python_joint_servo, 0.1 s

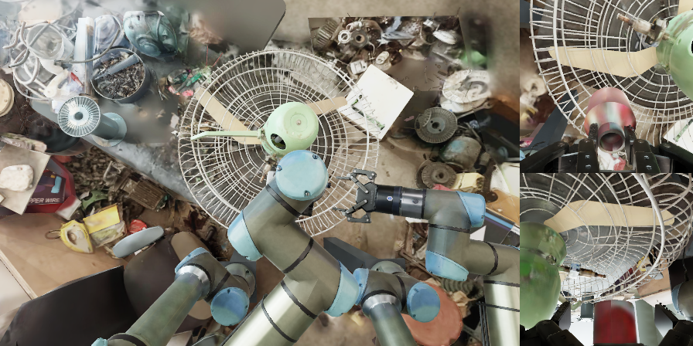R joints 78 -117 131 -103 -35 -91, 349 -17 301, 14 81 -58, -98 18 1, 87. L joints 47 -104 102 -97 -103 55, 358 67 358, -4 -26 -97, 99 -14 0, 30. Camera 340 212 1006, 10 -1 -99, -2 -100 1
right.servo_j([1.362, -2.039, 2.280, -1.790, -0.616, -1.592])
right.gripper.move(0.087)
left.servo_j([0.816, -1.823, 1.781, -1.686, -1.797, 0.953])
left.gripper.move(0.030)

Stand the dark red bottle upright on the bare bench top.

right.servo_j([1.116, -2.090, 2.241, -1.421, -0.670, -1.938])
left.servo_j([0.945, -1.890, 1.815, -1.649, -1.799, 0.965])
left.gripper.move(0.000)
